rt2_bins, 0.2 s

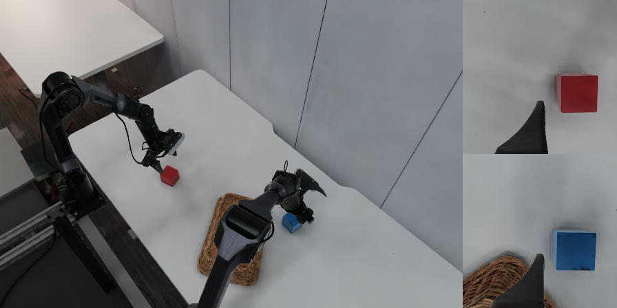R 463 -205 95, 29 -1 -96, -3 -100 1, 78. L 279 223 100, 12 -25 -96, -94 -34 -3, 78. Camera -86 -516 1121, 42 47 -78, 74 -67 0

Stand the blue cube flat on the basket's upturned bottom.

0 128 128 128 128 128 128 55 128 128 128 128 128 128 56
